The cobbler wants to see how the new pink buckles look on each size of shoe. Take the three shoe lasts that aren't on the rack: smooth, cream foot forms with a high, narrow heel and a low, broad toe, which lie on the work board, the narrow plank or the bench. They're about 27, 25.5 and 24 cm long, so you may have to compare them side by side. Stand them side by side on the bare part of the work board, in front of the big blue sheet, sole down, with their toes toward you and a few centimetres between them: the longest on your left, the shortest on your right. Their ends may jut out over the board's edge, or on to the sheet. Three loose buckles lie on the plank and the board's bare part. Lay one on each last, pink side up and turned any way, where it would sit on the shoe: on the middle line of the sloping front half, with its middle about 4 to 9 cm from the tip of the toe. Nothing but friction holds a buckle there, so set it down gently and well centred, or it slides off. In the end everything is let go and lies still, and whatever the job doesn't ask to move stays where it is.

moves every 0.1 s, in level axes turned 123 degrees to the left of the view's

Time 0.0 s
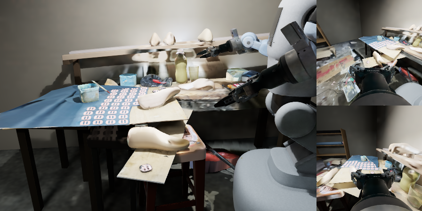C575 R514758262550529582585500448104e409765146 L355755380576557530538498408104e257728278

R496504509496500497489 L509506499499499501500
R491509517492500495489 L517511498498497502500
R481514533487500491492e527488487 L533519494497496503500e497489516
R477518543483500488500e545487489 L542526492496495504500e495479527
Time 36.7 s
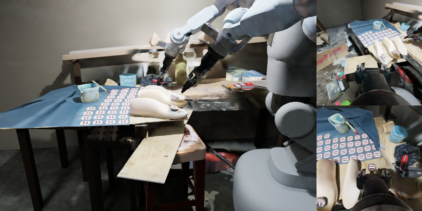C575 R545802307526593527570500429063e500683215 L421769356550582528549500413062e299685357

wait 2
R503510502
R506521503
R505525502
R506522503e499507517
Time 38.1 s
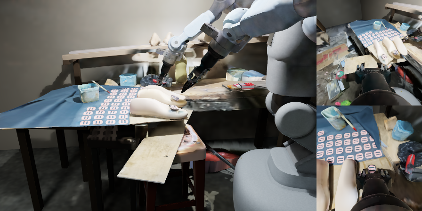C575 R548812309527593527570500429050e500687222 L421769356550582528549500413062e299685357

R500500500500500500481
R500500500500500500493
R500500500500500500493
R500500500500500500493
R500490500500500500504
R500480500
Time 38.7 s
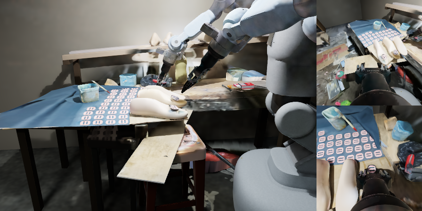C575 R548810308526593527571500429043e499685221 L421769356550582528549500413062e299685357

R493469500502500499490
R485465499503500498490
R466470498505499496504e494473476
R451476497507498494500e494476472
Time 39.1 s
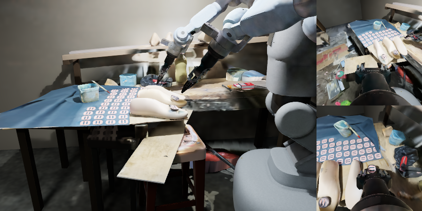C575 R541797308532589532570500429043e498677213 L421769356550582528549500413062e299685357

R439485492507497495500
R437489492507497495500
R437493493507497495500
R437497494507497495500
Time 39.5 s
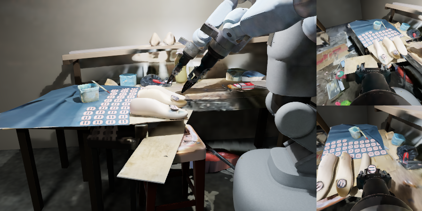C575 R519792306540581543572501430043e497674204 L421769356550582528549500413062e299685357

R446506494506497496500
R455513495505498497500
R475518496
R489519499
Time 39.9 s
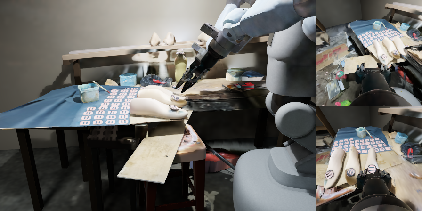C575 R504796304542577548573503432043e498677206 L421769356550582528549500413062e299685357

R501510500
R502503500
hold
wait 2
R500505502
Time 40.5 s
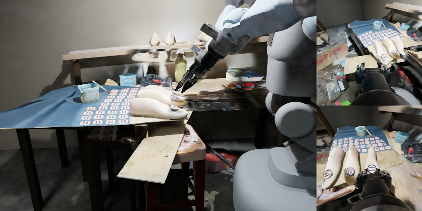C575 R505798304542577548573503432043e499678208 L421769356550582528549500413062e299685357

R500510503500500498500
R500511503
R500511502
R502507501
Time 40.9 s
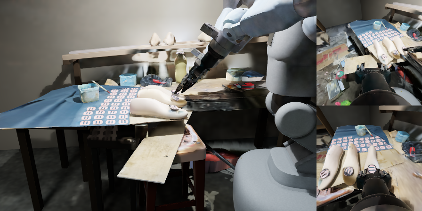C575 R505802305543576548573501432043e499680211 L421769356550582528549500413062e299685357

R501505501
R501503501
hold
hold
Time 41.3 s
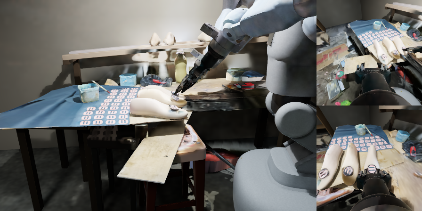C575 R505803305543576548573501432043e499681212 L421769356550582528549500413062e299685357

hold
R500500501500500500521
R500500501500500500521
R500500500500500500515
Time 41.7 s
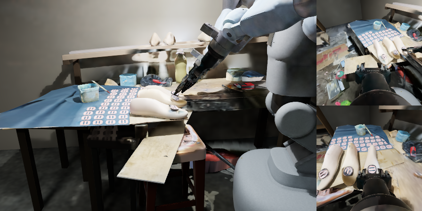C575 R505804305544576548573501432060e499681212 L421769356550582528549500413062e299685357

hold
hold
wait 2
R498490497
R496480495
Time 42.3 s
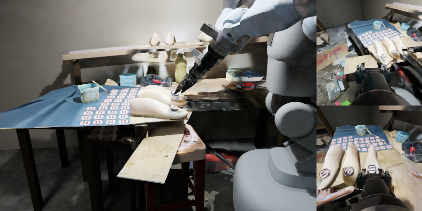C575 R505801305544576548573501432062e499679209 L421769356550582528549500413062e299685357

R495469487500499500500
R495464480500497500500
R497460469500494500500
R499459461500491500500
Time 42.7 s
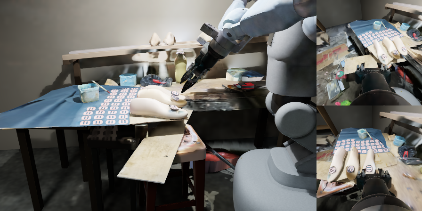C575 R504787295540576550577501437062e493674189 L421769356550582528549500413062e299685357

R501459456500491500500
R501460457500491500500
R500464465501493499500
R500469473502494499500
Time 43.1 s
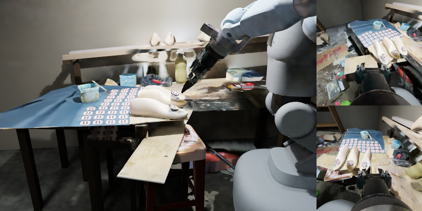C575 R504773278534577554585500447062e479679154 L421769356550582528549500413062e299685357

R500476484502496500500e469471479
R503481485501497500500e469414515
R504490489
R502500493
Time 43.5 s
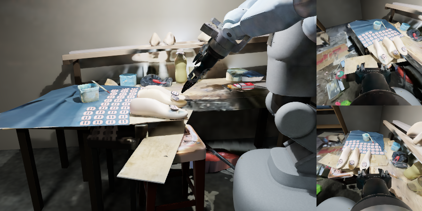C575 R505766274532576556587500450062e469662154 L421769356550582528549500413062e299685357

R498503498
hold
Re501504498
Re501505497
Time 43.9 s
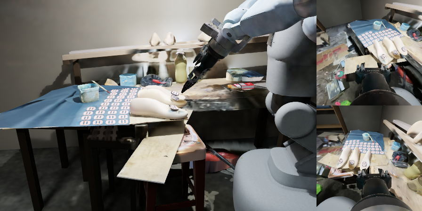C575 R505767274532576556587500450062e469661155 L421769356550582528549500413062e299685357

Re501505497
Re501505497
Re501505497
Re501505497
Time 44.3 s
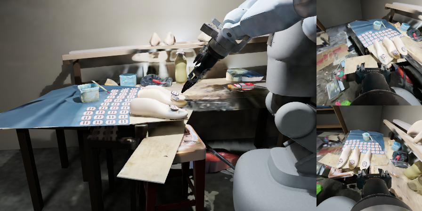C575 R504767273532576556587500450062e469661155 L421769356550582528549500413062e299685357

Re501505497
Re501505497
Re501505497
Re501505497
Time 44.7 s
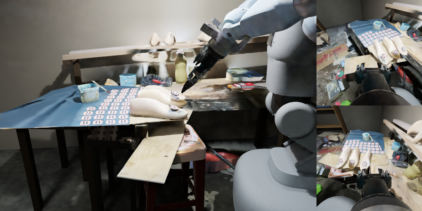C575 R504767273532576556587500450062e469661155 L421769356550582528549500413062e299685357

Re501505497
Re501505497
Re501505497
Re501505497
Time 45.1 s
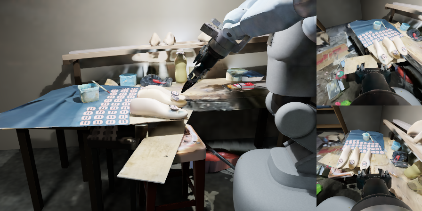C575 R504767273532576556587500450062e469661155 L421769356550582528549500413062e299685357

Re501505497
done
